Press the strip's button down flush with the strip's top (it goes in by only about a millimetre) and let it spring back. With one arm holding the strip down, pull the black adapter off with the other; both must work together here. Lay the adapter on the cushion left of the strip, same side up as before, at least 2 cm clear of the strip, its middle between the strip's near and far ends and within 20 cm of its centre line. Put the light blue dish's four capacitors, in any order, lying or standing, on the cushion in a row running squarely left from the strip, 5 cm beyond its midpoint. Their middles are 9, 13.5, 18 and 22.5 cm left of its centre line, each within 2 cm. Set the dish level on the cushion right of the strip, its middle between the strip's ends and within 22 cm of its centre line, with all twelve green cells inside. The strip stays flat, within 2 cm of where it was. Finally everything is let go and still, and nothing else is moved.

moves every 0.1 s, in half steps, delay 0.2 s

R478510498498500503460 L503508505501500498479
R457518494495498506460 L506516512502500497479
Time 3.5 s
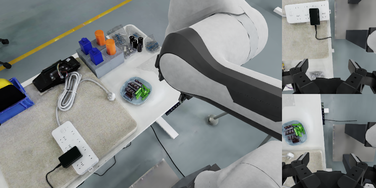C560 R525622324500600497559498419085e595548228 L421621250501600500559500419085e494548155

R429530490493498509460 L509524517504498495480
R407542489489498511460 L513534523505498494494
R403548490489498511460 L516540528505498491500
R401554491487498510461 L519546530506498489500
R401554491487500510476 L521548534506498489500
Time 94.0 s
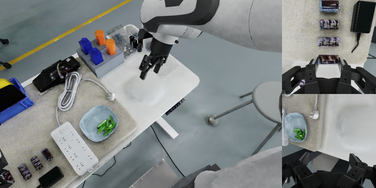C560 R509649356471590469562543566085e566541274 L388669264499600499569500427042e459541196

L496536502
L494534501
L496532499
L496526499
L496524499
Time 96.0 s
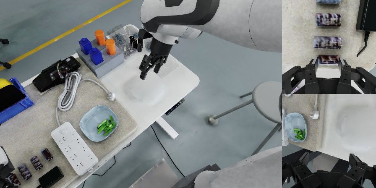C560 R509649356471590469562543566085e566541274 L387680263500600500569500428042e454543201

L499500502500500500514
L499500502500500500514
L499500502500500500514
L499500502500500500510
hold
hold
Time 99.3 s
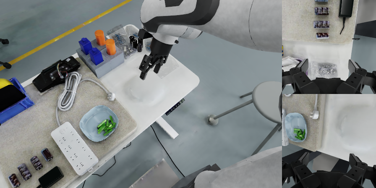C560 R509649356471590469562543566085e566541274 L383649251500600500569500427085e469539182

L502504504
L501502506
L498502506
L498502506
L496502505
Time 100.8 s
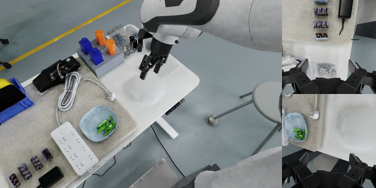C560 R509649356471590469562543566085e566541274 L384649251500600500569500428085e470539181

hold
hold
hold
hold
hold
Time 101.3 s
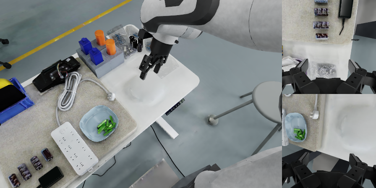C560 R509649356471590469562543566085e566541274 L384649251500600500569500428085e470539181

done
